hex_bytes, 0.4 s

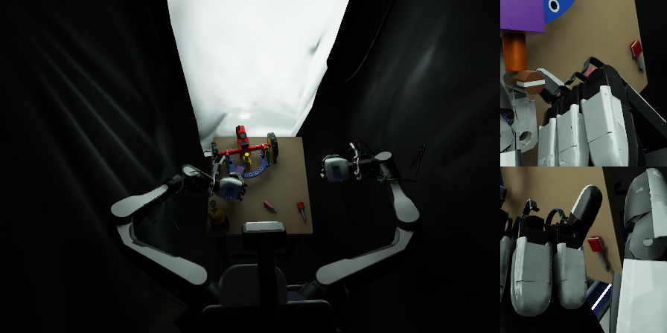R 345 1063 581, 1 100 -1, 100 -1 4, 25, tips 49 95 61, 51 45 66, 27 74 -2, 39 71 -18, 48 69 -36. L -54 1100 535, 11 95 30, 93 0 -35, 14, tips 33 -98 63, 36 -46 71, 25 -74 9, 40 -72 -4, 57 -69 -15. Camera 1163, 1 87 49, 100 -1 0

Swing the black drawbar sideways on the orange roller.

800800800800800800AE38008008008008008008008008008008008008008008008138F980386680D6C6FFF800800800800800800800800800800800800800800800
